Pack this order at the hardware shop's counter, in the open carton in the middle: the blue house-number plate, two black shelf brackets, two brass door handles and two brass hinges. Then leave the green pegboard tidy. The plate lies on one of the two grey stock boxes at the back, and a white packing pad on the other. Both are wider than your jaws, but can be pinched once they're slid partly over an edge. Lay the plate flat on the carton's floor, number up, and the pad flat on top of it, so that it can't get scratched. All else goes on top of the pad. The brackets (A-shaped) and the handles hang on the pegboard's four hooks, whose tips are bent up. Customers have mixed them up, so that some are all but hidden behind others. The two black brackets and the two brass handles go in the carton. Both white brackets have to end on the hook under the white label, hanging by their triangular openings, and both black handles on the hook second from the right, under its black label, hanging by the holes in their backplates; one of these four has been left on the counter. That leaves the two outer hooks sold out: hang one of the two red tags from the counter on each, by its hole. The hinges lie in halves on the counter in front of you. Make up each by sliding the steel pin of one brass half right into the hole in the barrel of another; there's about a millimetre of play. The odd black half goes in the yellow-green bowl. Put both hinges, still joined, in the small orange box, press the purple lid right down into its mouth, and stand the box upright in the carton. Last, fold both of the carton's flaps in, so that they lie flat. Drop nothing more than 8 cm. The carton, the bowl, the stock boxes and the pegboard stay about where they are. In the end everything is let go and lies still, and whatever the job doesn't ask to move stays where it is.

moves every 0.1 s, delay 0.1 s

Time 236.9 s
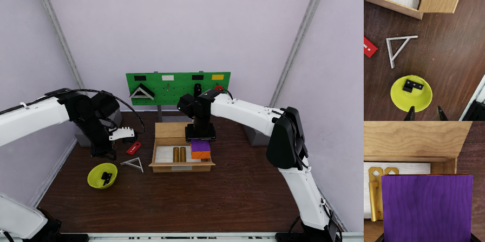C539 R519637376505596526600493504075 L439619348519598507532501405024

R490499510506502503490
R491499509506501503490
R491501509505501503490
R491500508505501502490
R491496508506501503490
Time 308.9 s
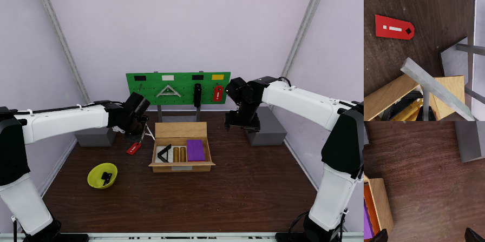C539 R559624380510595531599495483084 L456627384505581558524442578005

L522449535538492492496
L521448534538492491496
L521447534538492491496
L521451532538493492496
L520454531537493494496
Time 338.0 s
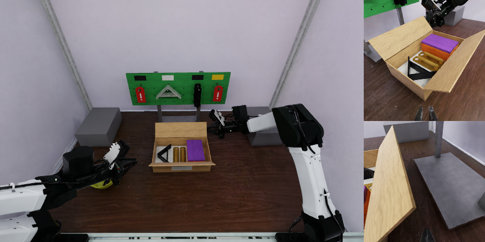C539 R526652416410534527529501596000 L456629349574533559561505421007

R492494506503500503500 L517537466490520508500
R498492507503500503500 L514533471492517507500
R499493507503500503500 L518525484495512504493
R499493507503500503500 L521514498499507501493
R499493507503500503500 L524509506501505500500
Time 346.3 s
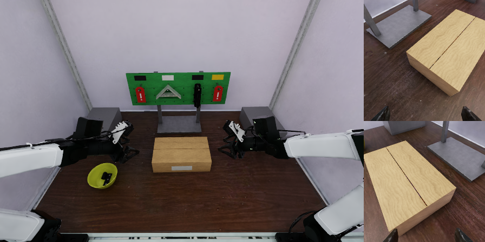C539 R541636374428550547555501583062 L448628368562556555566500425078

R522483494499511497519 L489491492500495499500
R520484495500510497519 L498494495
R518482495501509498512 L502494498502500497500
R517480496502508499500 L504491499503500497500
R514480498503507499500 L505490500504501496500
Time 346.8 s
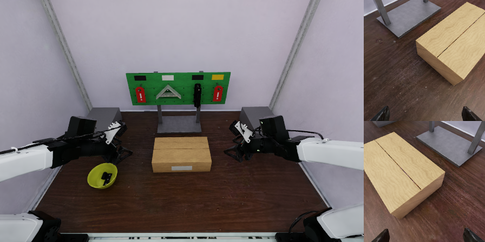C539 R549635370437557553564500577080 L442627366556560556571499430079

R513481498503506500500 L505489500504501496500
R512482498503506500500 L505488501505501496500
R511481498503506500500 L505488501505501496500
R510480499504505501500 L505491502504501497500
R508481501504504501500 L505494502503501498500
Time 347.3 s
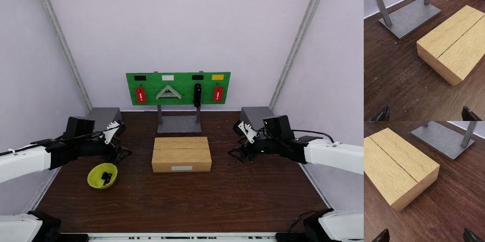C539 R552634368442560555568499573080 L442626366557559558572499430079

R505482503504503502500 L503497501
R503483504505502503500 L502499500
R502481505505502503500 L502501499
R502481505506501503500 L501501499
R502481505506501503500 L501501499
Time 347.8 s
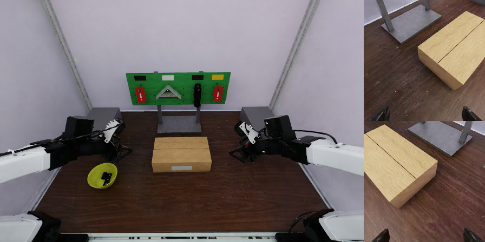C539 R554634367444562555570499571080 L443625366558556560572500430079

R501481505506501503500 L501502499
R500485504505500503500
R499490504503500502500
R498494504
R497495503
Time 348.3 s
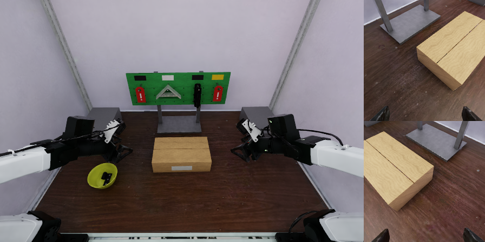C539 R555631368444559558571498570080 L443625366558556559571500430079

R497495503
R497495503
R498496502
R498496502
R498497501
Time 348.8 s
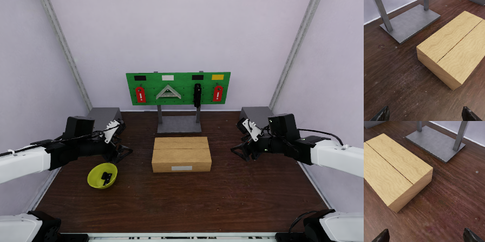C539 R555630368444558559571498570080 L443625366558556559571500430079

R498498501
hold
hold
R499502499
R500502499
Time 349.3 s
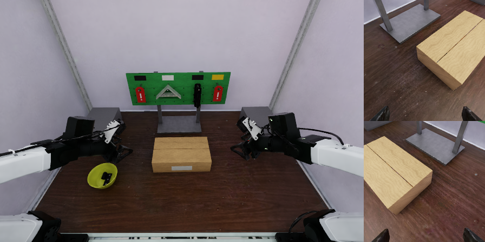C539 R554629369444557560571497570080 L443625366558556559571500430079

R500502499
R500502499
hold
hold
hold
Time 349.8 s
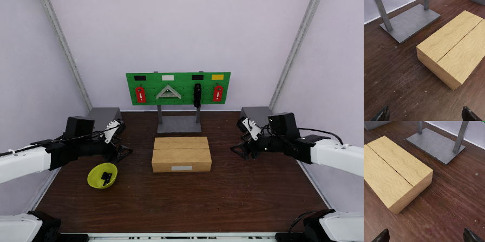C539 R554629369443557559571498570080 L443625366558556559571500430079

hold
hold
hold
hold
hold
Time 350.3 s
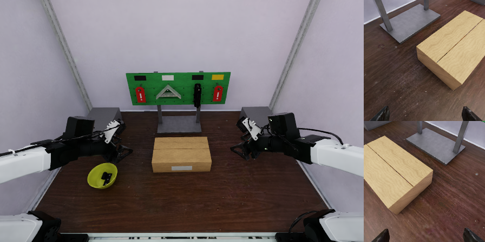C539 R554629369443557559571498570080 L443625366558556559571500430079

done
